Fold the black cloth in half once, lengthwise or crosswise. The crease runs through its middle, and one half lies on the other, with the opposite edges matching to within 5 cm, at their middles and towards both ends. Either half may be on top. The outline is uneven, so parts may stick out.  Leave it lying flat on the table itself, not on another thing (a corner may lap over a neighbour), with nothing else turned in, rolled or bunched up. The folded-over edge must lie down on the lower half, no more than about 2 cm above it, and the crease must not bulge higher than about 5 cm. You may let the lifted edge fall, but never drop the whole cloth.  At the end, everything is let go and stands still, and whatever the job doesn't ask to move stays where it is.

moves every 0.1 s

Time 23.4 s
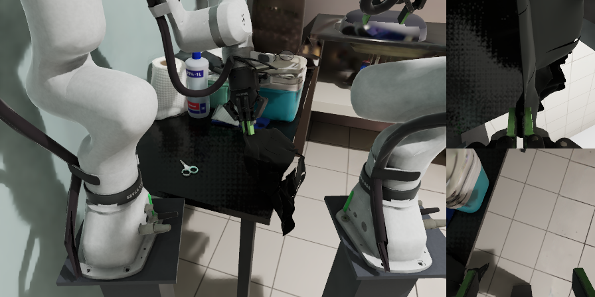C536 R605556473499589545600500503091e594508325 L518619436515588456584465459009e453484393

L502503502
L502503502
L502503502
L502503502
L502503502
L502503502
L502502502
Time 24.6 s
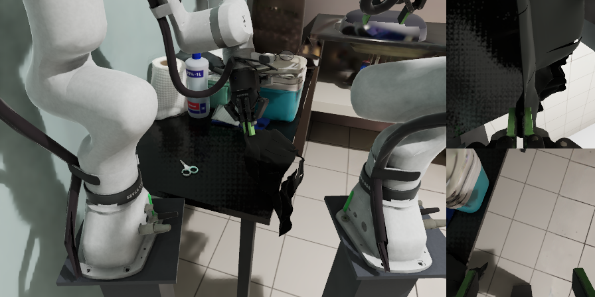C536 R605556473499589545600500503091e594508325 L519620436515588455584464459009e454484394

hold
hold
hold
hold
hold
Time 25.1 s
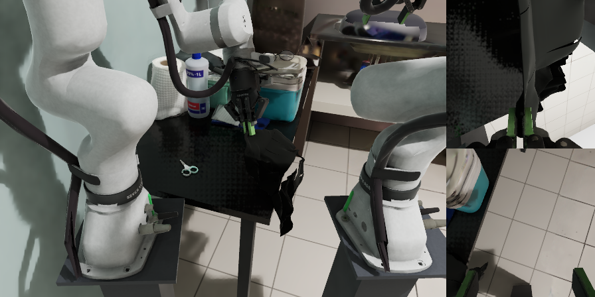C536 R605556473499589545600500503091e594508325 L519620436515588455584464459009e454484394

hold
L494497502
L489494504501500501491
L481490507
L474486509502501503492
L467483510502502504491
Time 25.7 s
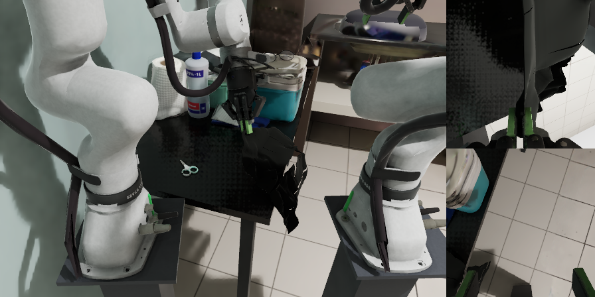C536 R605556473499589545600500503091e594508325 L516620439516588456585465461009e453484394

L463479509503503505492
L460479509503503506492
L459479508504503506491
L458483508504503507491
L457487507504504508491
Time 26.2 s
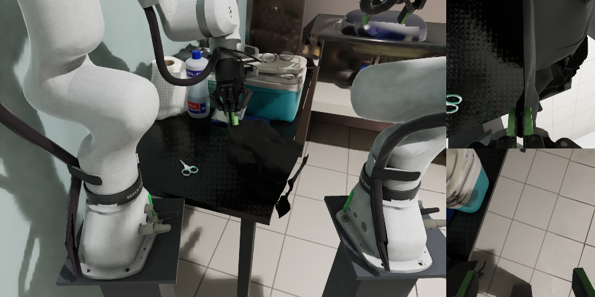C536 R605556473499589545600500503091e594508325 L506617445511590458586470458009e450483392

L456492505505504508491
L456495504505504509491
L456499504505503509491
L457501505506503509492
L459504506506503509491
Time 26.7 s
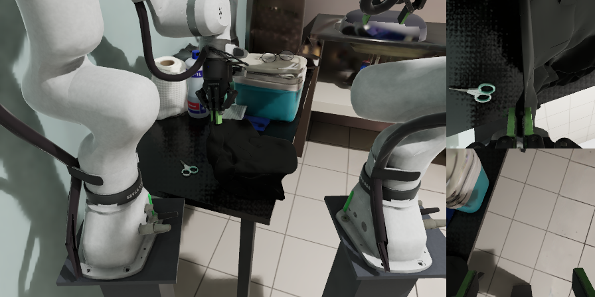C536 R605556473499589545600500503091e594508325 L495618448502592461586478454009e449483391

L460506506507503509491
L462509506507504508491
L463512507508504508492
L464514507507504507491
L466516507507504507492
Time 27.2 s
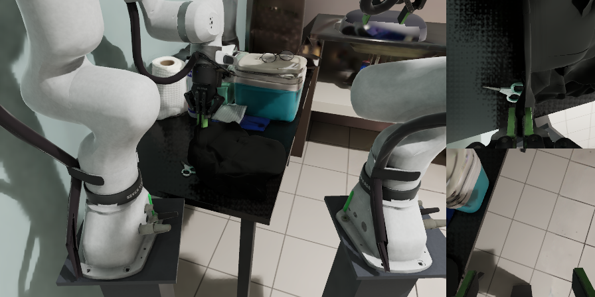C536 R605556473499589545600500503091e594508325 L483623452493594468585488448009e448483392

L468517507506504506491
L471517507505504505491
L475516506504504505491
L477515505504503504491
L483511503503503503492
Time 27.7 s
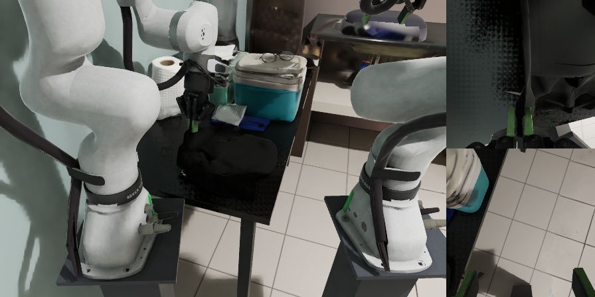C536 R605556473499589545600500503091e594508325 L476629454489596473583494445009e448483394

L487507501502502503492
L489503500501502503491
L490501501501502503492
L491500501501501502492
L491500501501501502492
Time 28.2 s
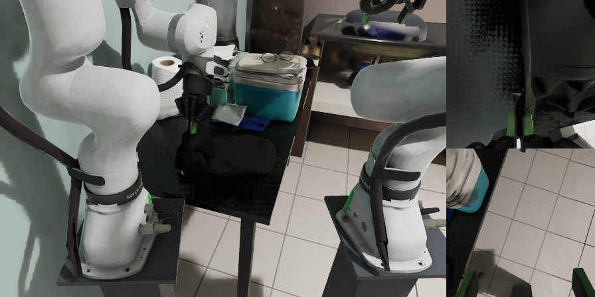C536 R605556473499589545600500503091e594508325 L475630454488596473583495444009e448483394

L492500500
L495500499
L498500499
hold
hold
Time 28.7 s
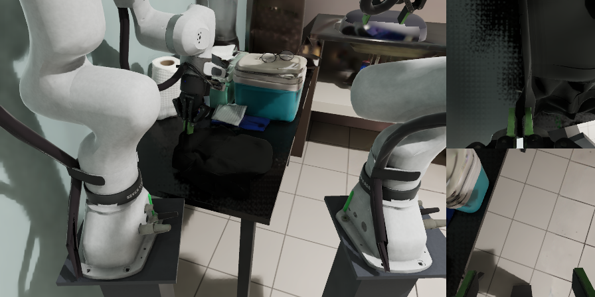C536 R605556473499589545600500503091e594508325 L473630455487596474582496444009e448483395

hold
L501499499
hold
hold
hold
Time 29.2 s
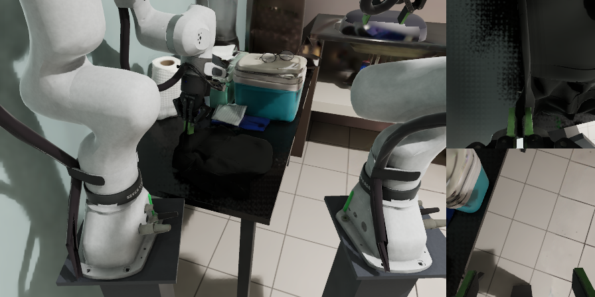C536 R605556473499589545600500503091e594508325 L473630454487596474583496444009e448483394

hold
hold
L501492499501500502492
L502485498501501504491
L505476497502501506491
L508467494501501508492
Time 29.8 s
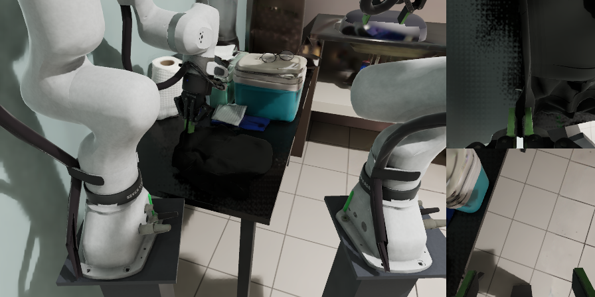C536 R605556473499589545600500503091e594508325 L474628454483595475582500443009e448483392

L513461492502500510491
L517459490502500511491
L522462488502500511492
L525465486502501511492
L527471484502500511492
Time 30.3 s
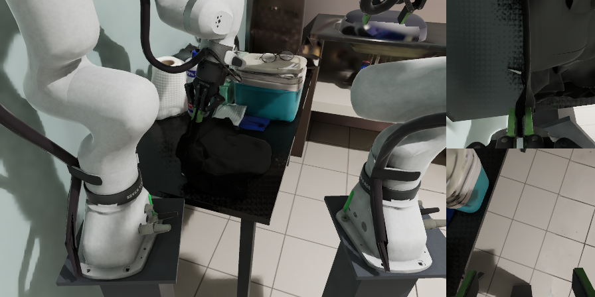C536 R605556473499589545600500503091e594508325 L481617450471593479582512444009e448482384

L529474484502500511492
L531480483502498510492
L533484483502497509492
L532490484501496507492
L530495485500496506492
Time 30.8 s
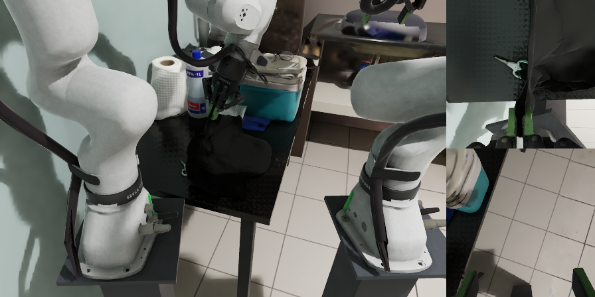C536 R605556473499589545600500503091e594508325 L493611444463591484582524448009e449482382

L527499487499495505492
L526502488497495505492
L520503492496496503492
L515503495495498503492
L510503497495499502492
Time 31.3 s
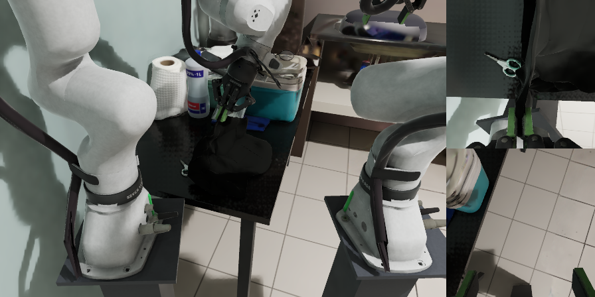C536 R605556473499589545600500503091e594508325 L498610441461591484583528452009e451483384

L508501497495499502492
L507501497496499501492
L507500497496499501492
L507501497496499501492
L506501498496499501491
